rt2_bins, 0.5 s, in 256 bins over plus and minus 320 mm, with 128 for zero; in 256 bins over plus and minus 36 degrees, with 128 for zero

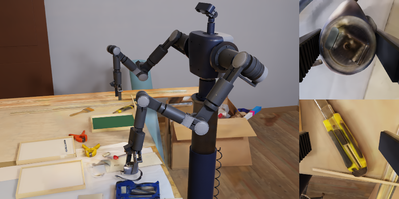R 458 -411 95, -1 2 -100, 0 -100 -2, 74. L 617 397 37, 21 3 -98, 18 -98 0, 55. Camera 992 1673 868, -32 -88 -34, -94 35 0

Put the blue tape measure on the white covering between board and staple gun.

0 128 128 128 128 128 128 3 128 128 126 128 128 128 85
